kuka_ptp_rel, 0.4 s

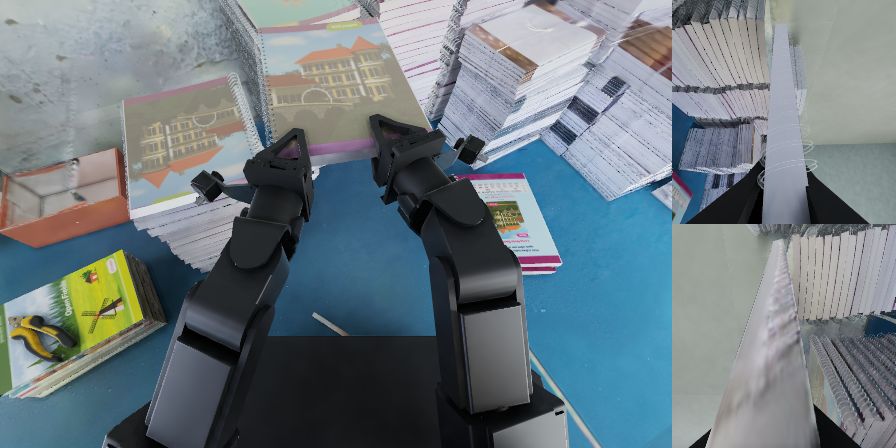R joints 0 -8 14 -122 -81 -33 17, 534 -30 493, 90 44 1, 0 1 -100, 19. L joints -5 -2 -22 127 89 29 12, 507 77 493, 98 -18 4, -4 0 100, 20. Torso joints 318. Base. Camera 218 27 784, 49 0 -87, 0 -100 0

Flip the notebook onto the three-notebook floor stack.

R: PTP_REL {A1 0.27, A2 1.51, A3 -1.98, A4 0.11, A5 -2.28, A6 1.88, A7 1.77}
R: GRIP(0.0)
L: PTP_REL {A1 -0.05, A2 1.10, A3 -2.42, A4 -1.35, A5 -2.02, A6 -1.24, A7 1.57}
L: GRIP(0.0)
